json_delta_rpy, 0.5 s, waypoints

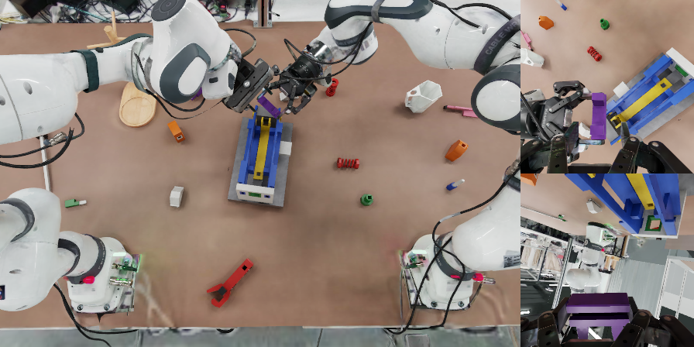R 382 -4 290, -71 69 -16, -65 -72 -25, 70. L 376 22 338, 6 -45 -89, -62 69 -39, 55. Camera -86 22 1039, 34 0 -94, -1 -100 0

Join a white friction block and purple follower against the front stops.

{"right": {"grip": 0.35}, "left": {"position": {"x": 2.5, "y": -6.1, "z": -5.8}, "rotation": {"roll": -0.3, "pitch": -1.3, "yaw": 0.3}, "grip": 0.45}}
